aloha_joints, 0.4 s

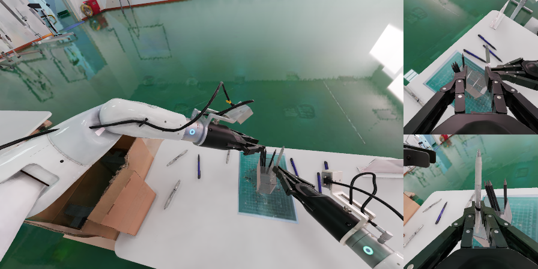R joints 33 -48 -28 80 -46 -23 16, 525 -112 175, 76 59 -29, 45 -79 -43, 10. L joints -91 56 60 -77 88 52 -71, 553 -32 267, 39 -70 -60, -77 -60 20, 31. Camera 215 21 707, 61 26 -75, 25 -96 -12
[-1.596, 0.975, 1.040, -1.338, 1.537, 0.910, -1.239, 0.32, 0.574, -0.837, -0.496, 1.400, -0.797, -0.398, 0.273, 0.10]

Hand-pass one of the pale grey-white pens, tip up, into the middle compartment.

[-1.629, 0.972, 1.040, -1.328, 1.522, 0.945, -1.248, 0.33, 0.504, -1.029, -0.356, 1.375, -0.845, -0.423, 0.033, 0.00]
